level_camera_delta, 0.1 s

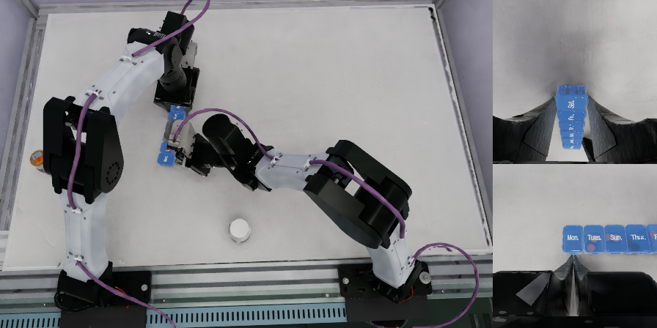R -159 775 250, -91 41 12, 15 3 99, 0. L -167 780 392, 0 99 16, 99 2 -16, 40. Camera 795, 0 95 30, 100 0 0

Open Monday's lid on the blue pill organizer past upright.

R497476501503499505500 L501502500500497499489
